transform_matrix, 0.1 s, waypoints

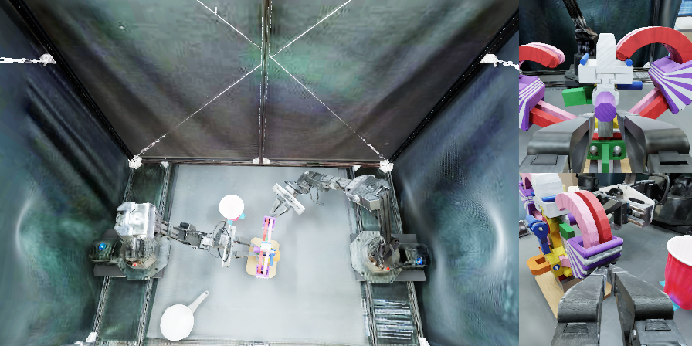R 129 -42 135, -72 69 -9, 69 72 -1, 0. L -1 22 135, -13 -99 -2, -99 13 0, 19. Camera -219 16 1240, 44 -1 -90, 1 -100 1
right matrix: -0.059 0.695 -0.717 0.129 0.075 0.719 0.691 -0.042 0.995 -0.013 -0.095 0.135; gripper: 0.000
left matrix: -0.003 -0.991 -0.130 -0.001 -0.023 0.130 -0.991 0.022 1.000 0.000 -0.024 0.135; gripper: 0.019

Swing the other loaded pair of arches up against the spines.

right matrix: -0.057 0.718 -0.693 0.119 0.051 0.696 0.716 -0.043 0.997 0.005 -0.077 0.155
left matrix: -0.006 -0.992 -0.127 -0.001 -0.021 0.127 -0.992 0.022 1.000 -0.004 -0.021 0.135; gripper: 0.008
